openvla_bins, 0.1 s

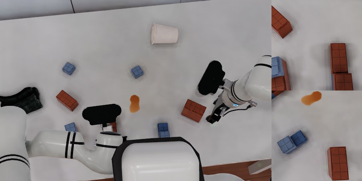R 232 60 1092, -12 29 95, 46 -83 31, 46. L -71 154 1118, -4 8 100, 99 -11 5, 47. Camera 1162, 0 -35 -94

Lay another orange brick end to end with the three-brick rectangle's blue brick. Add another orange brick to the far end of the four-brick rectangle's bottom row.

126 128 131 128 128 128 199 128 128 129 128 128 128 196
